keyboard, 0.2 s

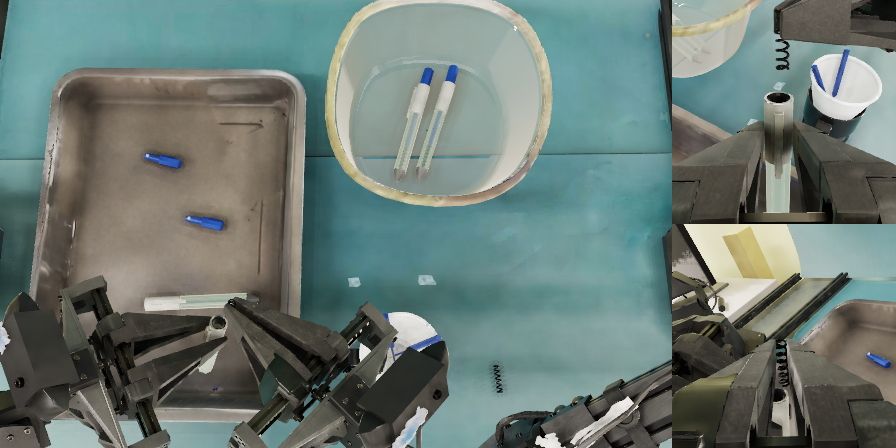R -77 581 84, -72 2 69, 65 35 67, 5. L -108 633 72, 85 34 40, 46 -11 -88, 14. Camera 812, 0 97 26, 100 0 0

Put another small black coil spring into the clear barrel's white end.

R> a2 f2 s1 x5 L> x14
